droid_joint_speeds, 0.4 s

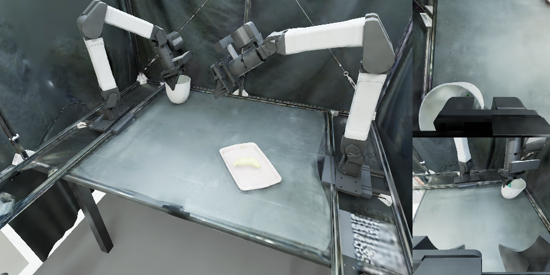R joints -3 96 81 -24 0 0, 56 -12 208, 9 77 -63, 99 -12 0, 73. L joints 49 88 61 -47 17 51, 230 283 99, 5 -40 -92, -100 -2 -4, 5. Camera -709 -248 599, 75 29 -60, 36 -93 0

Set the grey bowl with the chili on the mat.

[0.00, 0.00, 0.00, 0.00, 0.00, 0.00, 0.00, 0.01, 0.01, -0.08, 0.10, 0.00, 0.01, 1.00]
